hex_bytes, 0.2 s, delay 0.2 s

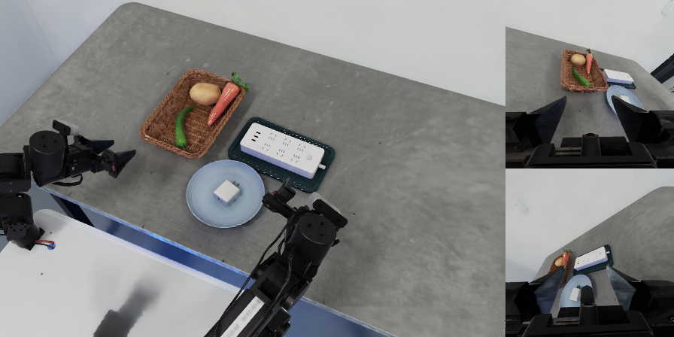R 96 719 417, 13 32 94, 76 58 -30, 76. L -311 781 575, 66 40 63, 75 -33 -57, 84. Camera 926, 0 83 55, 100 0 0

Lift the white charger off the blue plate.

7FE80280980480D8062727A09268C48367318510DE
